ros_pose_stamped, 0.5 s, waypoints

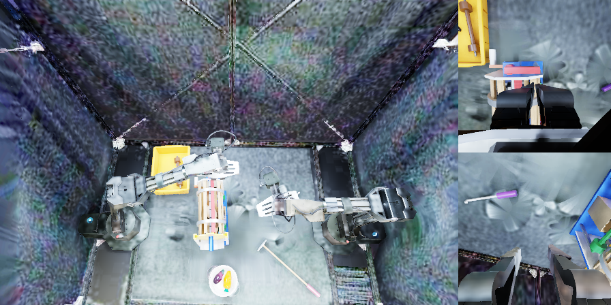R 54 -154 240, 33 11 -94, -35 94 -1, 30. L 152 50 271, 21 1 -98, 7 -100 0, 0. Camera -225 -6 1236, 45 2 -89, 2 -100 -1
right_pose: {position: {x: 0.0545, y: -0.1539, z: 0.2404}, orientation: {x: -0.176, y: 0.968, z: 0.025, w: 0.175}}
right_gripper: {position: 0.0297}
left_pose: {position: {x: 0.1520, y: 0.0503, z: 0.2705}, orientation: {x: -0.994, y: -0.034, z: -0.106, w: 0.004}}
left_gripper: {position: 0.0000}

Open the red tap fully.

right_pose: {position: {x: 0.0544, y: -0.1536, z: 0.2407}, orientation: {x: -0.174, y: 0.969, z: 0.024, w: 0.174}}
right_gripper: {position: 0.0303}
left_pose: {position: {x: 0.1519, y: 0.0532, z: 0.2424}, orientation: {x: -0.994, y: -0.035, z: -0.103, w: -0.004}}
